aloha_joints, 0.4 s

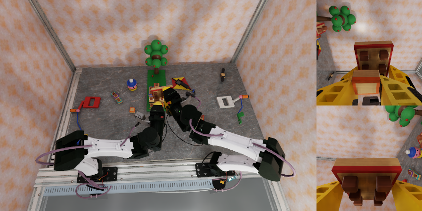R joints 56 61 42 20 31 83, 273 -52 316, 90 43 0, 5 -10 -99, 63. L joints -76 86 49 48 -71 -84, 221 -20 298, 99 -14 6, -5 8 100, 31. Camera -175 4 956, 52 -3 -85, -5 -100 0
[-1.327, 1.508, 0.850, 0.842, -1.232, -1.466, 0.33, 0.973, 1.069, 0.727, 0.355, 0.535, 1.447, 0.68]

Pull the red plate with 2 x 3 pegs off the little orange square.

[-1.321, 1.505, 0.846, 0.864, -1.262, -1.446, 0.00, 0.962, 1.071, 0.724, 0.382, 0.520, 1.455, 0.23]
